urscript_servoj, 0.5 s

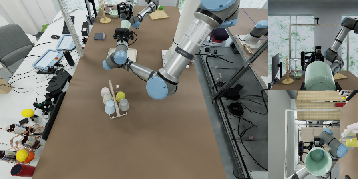R joints 43 -44 75 22 118 121, 479 33 438, 2 100 0, 0 0 -100, 88. L joints -56 -122 -78 -222 -125 -45, 487 181 436, -1 -100 -1, -100 1 1, 61. Camera 387 1109 1013, 2 -57 -82, -100 -4 1
servoj([0.7448, -0.7757, 1.3115, 0.3765, 2.0591, 2.1070]) # right
rq_move(2) # right
servoj([-0.9727, -2.1253, -1.3551, -3.8724, -2.1768, -0.7918]) # left
rq_move(77) # left

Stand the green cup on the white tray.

servoj([0.7402, -0.7631, 1.3012, 0.3723, 2.0563, 2.1027]) # right
rq_move(1) # right
servoj([-0.9696, -2.1328, -1.3515, -3.8791, -2.1756, -0.7864]) # left
rq_move(193) # left
